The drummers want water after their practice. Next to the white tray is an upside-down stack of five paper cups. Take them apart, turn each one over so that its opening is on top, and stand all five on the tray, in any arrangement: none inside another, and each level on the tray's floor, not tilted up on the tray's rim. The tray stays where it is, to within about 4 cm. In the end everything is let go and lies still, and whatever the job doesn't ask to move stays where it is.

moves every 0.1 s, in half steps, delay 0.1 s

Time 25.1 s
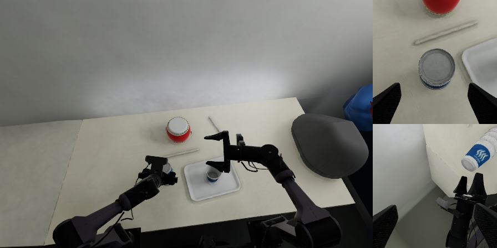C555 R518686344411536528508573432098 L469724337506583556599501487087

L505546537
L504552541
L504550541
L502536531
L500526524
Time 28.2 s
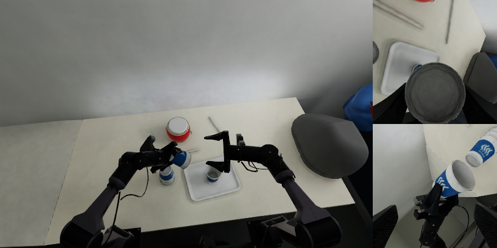C555 R518686344411536528508573432098 L487701346559570540553429545063

L543440503473462422490
L539442505475462424490
L529452504481470440490
L519460503486476455490
L513468498494488473490
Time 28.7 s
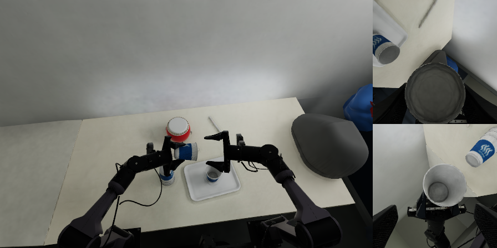C555 R518686344411536528508573432098 L494694347575546548503426567063

L507476495499496486490
L505482494501500493490
L505484494
L504484493
L504484493
L504484493
L504484493
L505484494
L505486494
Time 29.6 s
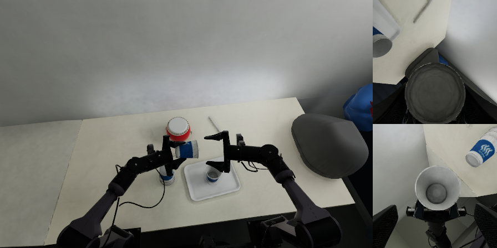C555 R518686344411536528508573432098 L495692348576542550495427569063

L504490496
L504490496
L503490497
L503492497
L503492497
L503492497
L503492497
L503492497
L503492497
L503492497
L503492497
L503494497
L503494500
L503496500
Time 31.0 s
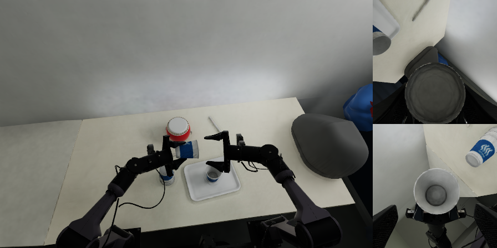C555 R518686344411536528508573432098 L495691347576541550494427568063

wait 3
R493502502
R488504505
R471510512499500501500
R457518518
R448526526
R445528529
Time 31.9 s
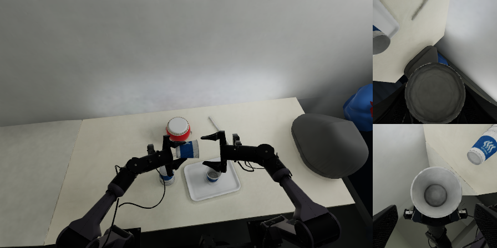C555 R515687344410535526508573432098 L496691347576541550494427568063

R449526527
R453524522
R466520517
R475516513
R485512511
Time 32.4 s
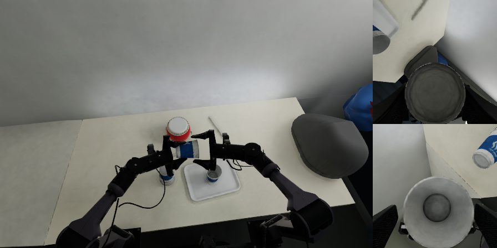C555 R505691348410535527508572431098 L496690347576540550494427568063

R491510508
R495510506500502500473
R496510504499502499472
R496512504499502499485
R497510506499502499495 L500506497
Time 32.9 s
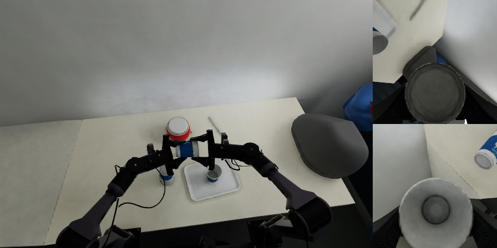C555 R504691349410534527507573432076 L495690348576540551493426567063

R496510504499502499495 L500506497
R497512506499502499495 L500506497
R497510506499502499506 L500504497500502500526
R496510504 L497504497500500500526
R500510506 L484506497499500501517
R504512504 L471508496
